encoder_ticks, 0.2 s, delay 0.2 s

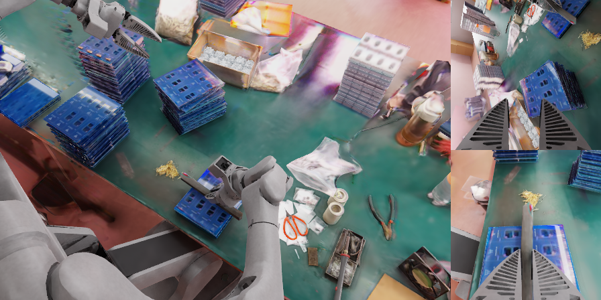R joints -41 -39 -63 -93 4 -24 67, 432 16 68, -14 53 -84, 97 24 -1, 18. L joints 106 74 -35 -87 -4 -40 -63, 522 409 349, 58 -46 -67, -62 28 -73, 58. Camera 105 -446 1089, 37 45 -81, 77 -64 0
1577,1607,1327,990,2099,1771,2813,18,3256,2895,1655,1053,2005,1598,1328,58

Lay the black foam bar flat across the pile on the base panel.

1610,1600,1267,1002,2133,1782,2770,15,3256,2895,1655,1053,2005,1598,1328,60
